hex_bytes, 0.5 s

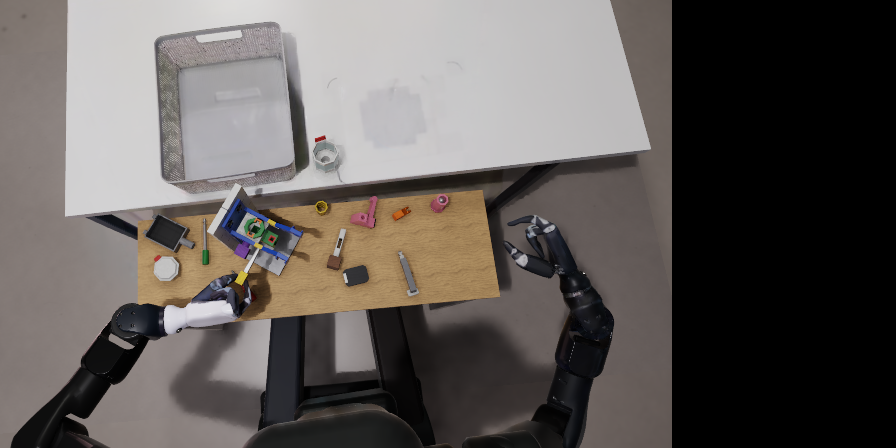R 312 876 181, -94 -31 14, 25 -34 91, 29, tips -55 89 160, -59 137 172, -48 91 112, -66 101 104, -85 106 97. L -200 989 110, 45 29 84, 87 4 -49, 15, tips -5 98 162, -6 142 168, 13 109 112, 26 107 111, 47 108 113. Camera 1061, -1 97 22, 100 1 0

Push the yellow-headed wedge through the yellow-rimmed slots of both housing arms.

800800800800800800A4E80080080080080080080080080080080080080080080082F80289F800800800FFF800800800800800800800800800800800800800800800
